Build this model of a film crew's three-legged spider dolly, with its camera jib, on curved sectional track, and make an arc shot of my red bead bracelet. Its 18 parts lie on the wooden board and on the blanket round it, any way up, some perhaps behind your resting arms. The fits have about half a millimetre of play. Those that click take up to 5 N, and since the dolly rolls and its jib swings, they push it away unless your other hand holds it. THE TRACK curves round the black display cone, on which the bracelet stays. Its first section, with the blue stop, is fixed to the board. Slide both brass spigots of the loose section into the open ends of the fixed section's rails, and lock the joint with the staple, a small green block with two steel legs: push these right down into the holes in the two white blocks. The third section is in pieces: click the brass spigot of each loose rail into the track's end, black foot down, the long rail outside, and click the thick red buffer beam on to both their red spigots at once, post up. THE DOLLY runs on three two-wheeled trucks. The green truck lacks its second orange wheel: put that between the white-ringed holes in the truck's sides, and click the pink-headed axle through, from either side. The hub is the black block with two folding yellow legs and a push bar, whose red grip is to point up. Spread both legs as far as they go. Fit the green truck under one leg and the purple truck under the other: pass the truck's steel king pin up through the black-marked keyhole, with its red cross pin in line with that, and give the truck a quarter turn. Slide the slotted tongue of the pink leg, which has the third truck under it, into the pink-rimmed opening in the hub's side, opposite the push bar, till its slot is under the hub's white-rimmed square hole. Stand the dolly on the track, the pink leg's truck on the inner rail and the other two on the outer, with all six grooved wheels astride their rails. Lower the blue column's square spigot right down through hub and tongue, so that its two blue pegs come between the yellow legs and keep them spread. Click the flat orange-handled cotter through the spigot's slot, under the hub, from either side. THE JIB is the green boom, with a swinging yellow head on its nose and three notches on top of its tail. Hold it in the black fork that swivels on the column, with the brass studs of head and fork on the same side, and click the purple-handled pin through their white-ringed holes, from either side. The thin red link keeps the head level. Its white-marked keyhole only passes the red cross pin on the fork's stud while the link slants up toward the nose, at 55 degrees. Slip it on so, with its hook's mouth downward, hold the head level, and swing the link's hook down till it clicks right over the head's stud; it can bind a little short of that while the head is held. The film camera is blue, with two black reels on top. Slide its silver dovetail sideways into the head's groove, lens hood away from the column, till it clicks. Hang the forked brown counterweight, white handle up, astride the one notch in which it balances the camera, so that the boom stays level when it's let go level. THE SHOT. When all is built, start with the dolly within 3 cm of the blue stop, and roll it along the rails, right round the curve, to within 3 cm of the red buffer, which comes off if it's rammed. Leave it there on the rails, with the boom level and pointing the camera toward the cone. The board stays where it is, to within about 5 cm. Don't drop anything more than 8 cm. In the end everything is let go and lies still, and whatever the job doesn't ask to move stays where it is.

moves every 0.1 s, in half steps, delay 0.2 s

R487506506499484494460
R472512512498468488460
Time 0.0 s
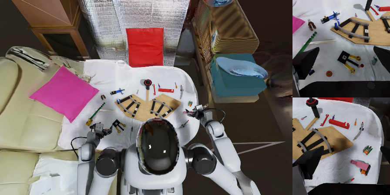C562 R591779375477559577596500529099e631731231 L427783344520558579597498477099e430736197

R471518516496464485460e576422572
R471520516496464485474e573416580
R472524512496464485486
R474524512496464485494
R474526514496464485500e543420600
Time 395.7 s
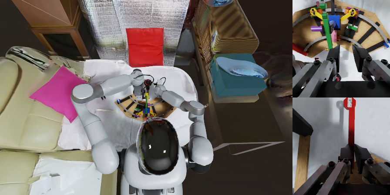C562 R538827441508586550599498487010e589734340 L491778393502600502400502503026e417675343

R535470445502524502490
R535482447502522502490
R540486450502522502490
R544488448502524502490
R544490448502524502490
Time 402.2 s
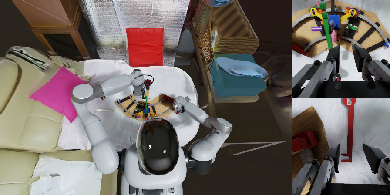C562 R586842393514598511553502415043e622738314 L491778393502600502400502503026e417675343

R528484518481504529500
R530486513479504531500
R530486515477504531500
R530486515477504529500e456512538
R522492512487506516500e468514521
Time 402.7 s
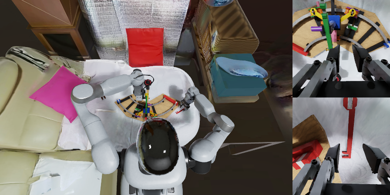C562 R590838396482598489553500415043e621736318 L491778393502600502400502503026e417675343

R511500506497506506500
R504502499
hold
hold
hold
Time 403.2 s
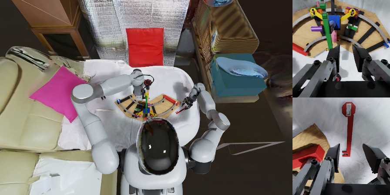C562 R592838397477596487551500414043e616737322 L491778393502600502400502503026e417675343

R498516498499500496475
R496530497497500493475
R494530497495502495482
R500524498496502497495
R502518500e482518499
R500518498e484520496
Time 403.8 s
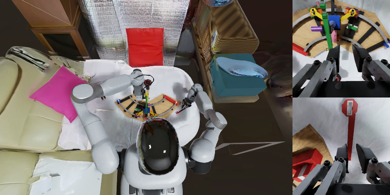C562 R591843397480597485551497414019e612739323 L491778393503600502400502503026e417675343

R495516495
R500512498
R500512498
R498512498
R501510496
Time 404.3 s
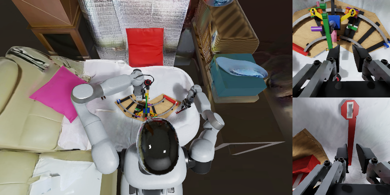C562 R590847397480597485551497414019e610741323 L491778393503600502400502503026e417675343

R502506498498500498481
R502504498498500498481
R503502496500500500489
R503502496500500500490
R503502496500500500490
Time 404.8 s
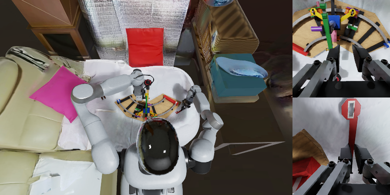C562 R590848397480597485551497414010e609741324 L491778393503600502400502503026e417675343

R502502498498500500490
hold
hold
hold
hold
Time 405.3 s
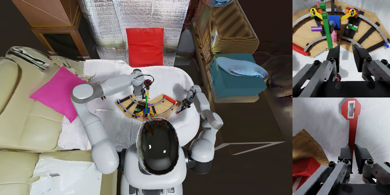C562 R590848397480597484551496414010e610741324 L491778393503600502400502503026e417675343

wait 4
R502478498
R502456498
R499442504
R495440505
R495462505
R497484506
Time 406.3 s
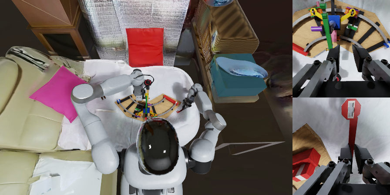C562 R590839395481597483550495414010e613740322 L491778393503600502400502503026e417675343

R498496502
hold
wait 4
L503506507502490488506
L504512515504482474506
L498518516505478470505
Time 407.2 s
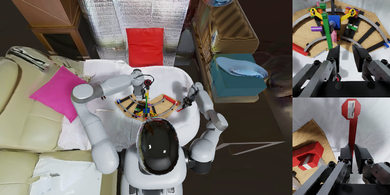C562 R590837396480597484551496414010e614739321 L492779395509600504400509498029e413677341

L500520514505478468500
L506520513505478468500
L502524514503478470500
L504524513503478468500
L500526514505478468500
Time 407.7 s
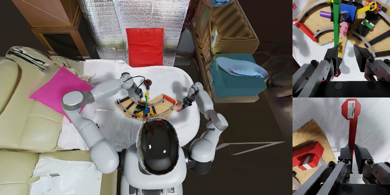C562 R590837396480597484551496414010e614739321 L492783399532594512408534482031e402685334

L500528514505478470500
L504528513503478470500
L502528514505478470500e469554465
L500530516505478470500e471556465
L500532512503478468500
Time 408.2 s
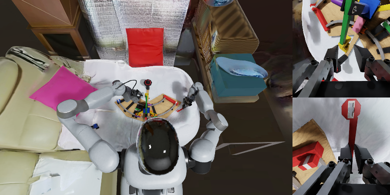C562 R590837396480597484551496414010e614739321 L493789404554580525427559467031e393696326

L500532516503476468500
L495534517505476470500
L497534518505478470500
L495536517503478470500
L493538519502476472500
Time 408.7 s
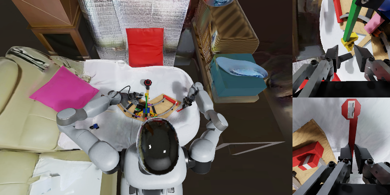C562 R590837396480597484551496414010e614739321 L495796408569561540455579458031e389709319

L493538517504478474500
L498536514504482476500
L496532512501486482500
L495518507499492492500
L496510510501492492500e505526491
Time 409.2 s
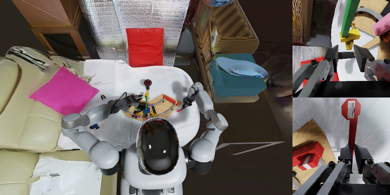C562 R590837396480597484551496414010e614739321 L494804411572543554482587455031e390720317

L500508510504492488500e507530491
L499520504502494490500
L497516506501494492500
L496512510501492492500
L497514506499492492500
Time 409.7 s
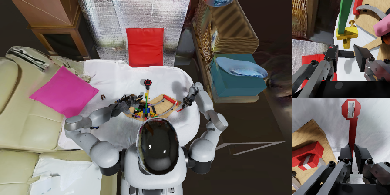C562 R590837396480597484551496414010e614739321 L495807413572536559491589456031e392726315

L497512504501494494500
L497506504
L497504504
L499500504
hold
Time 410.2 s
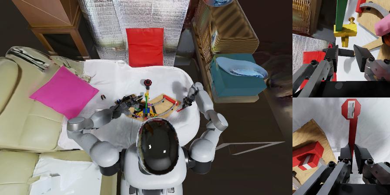C562 R590837396480597484551496414010e614739321 L494809414571533562497590456031e394729316

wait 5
L511506508496500499500
L522510516494500497500
L524508518494500497500
L512508516
L508506513
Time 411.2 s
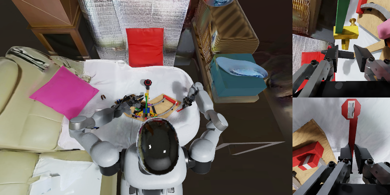C562 R590837396480597484551496414010e614739321 L498810416572534561498588453031e396730318

L510504512
L511504510498500500500
L507504509
L507502509
L507502509
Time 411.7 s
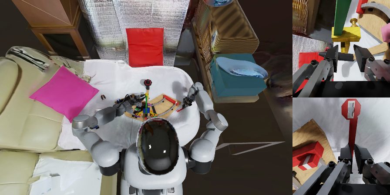C562 R590837396480597484551496414010e614739321 L501812419572535560498588452031e399732320

L507502509
L503500507500500500469
L500500502500500500469
L498500500500500500479
L500498500500500500485
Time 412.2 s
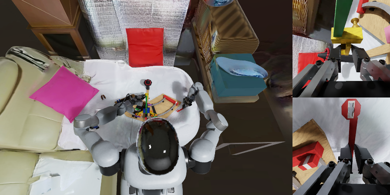C562 R590837396480597484551496414010e614739321 L502813420572534560498588452017e401732321

L500498500498500500485
L498500500498500500485
L500498500
hold
hold
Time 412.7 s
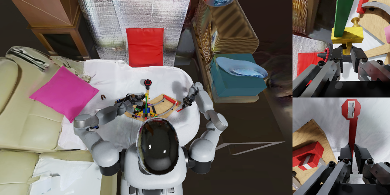C562 R590837396480597484551496414010e616739320 L502813420572535560498588452017e401733321

hold
R491492491507486505490 L506496503514506498490
R483484479513472508490 L511494506527510498490
R480482473517466511490 L510506504529512498490
R474482474516464513490 L510504504529512496490
R476482472514464512490 L509504507529510496490
R476480472514464512490 L509504507531510497490
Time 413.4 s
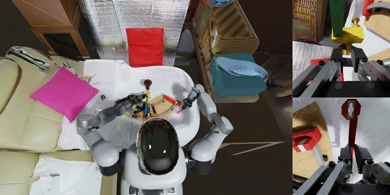C562 R587833392476597489568509427010e623735315 L505810421578520559497596472016e406737323

R476480472516464513490 L509502505531510497490
R483482467515464508490 L507504505529510496490
R488484458513460508490e529294571 L502506502516506498490
R494486446513456510490e500296577 L493510503
R503484440515454510490e490316563 L494504501
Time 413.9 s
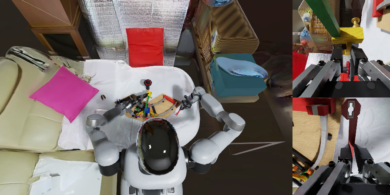C562 R577828388467594495584527453010e632713317 L509809422584502555500600496016e415743326

R514478437517452511490e490348541
R516474436517452511490e500392514 Le497506491
R505478444515458508491e507440493 Le497506491
R487484466517466509491
R479486479521470509491
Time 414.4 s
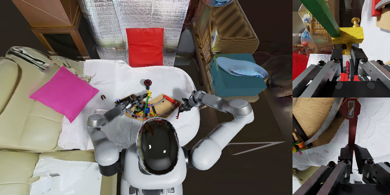C562 R576823379461592496591538487010e632690323 L508809422584502555500600496016e416744325

R478486486525474510491
R476486488525474508491e508478487
R476486488525474508491e503476492
R480486487525472506491
R482490485525472506491
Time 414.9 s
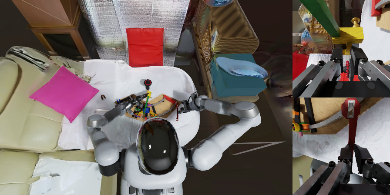C562 R571819377454589507588544520010e636686318 L508809422584502555500600496016e416744325

R478488488525474508491
R478486488525474508491
R479488489527474508491
R479488489527474508491
R482490485525474508491
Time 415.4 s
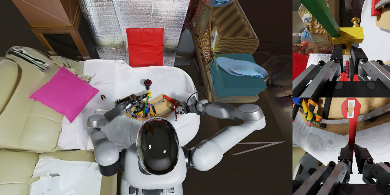C562 R566815375446583517576539552010e639685314 L508809422584502555500600496016e416744325

R480490485525472506491
R482490487525474506491
R480490487525474508491
R482492485525474508491
R484492487525474506491e508516487
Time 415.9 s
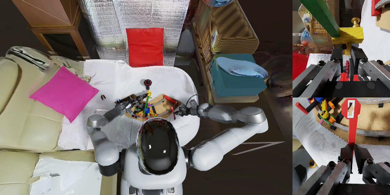C562 R560811373435573523556525579010e641687310 L508809422584502555500600496016e416744325

R487492490525474506491e506518487
R485488494525474506491
R484490496525474506491
R483490495527474506491
R485492494527474506491
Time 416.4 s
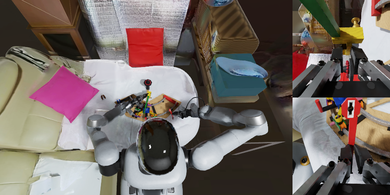C562 R556808371425563522533506594010e642689309 L508809422584502555500600496016e416744325

R484492498530478503491
R486494502532484501491
R480490501534488501491e509520481
R480492499535490499491e512524474
R477488503535490499491
